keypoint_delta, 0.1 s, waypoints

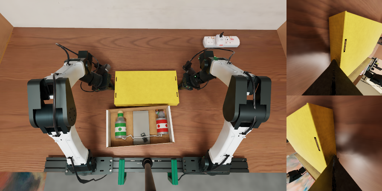R 197 765 307, -57 82 -4, 82 57 -1, 0. L -144 754 300, 58 82 0, 82 -58 2, 0. Camera 790, 1 95 32, 100 -1 0

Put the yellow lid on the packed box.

R491490496494496503494496505 L503499500502498500502498500
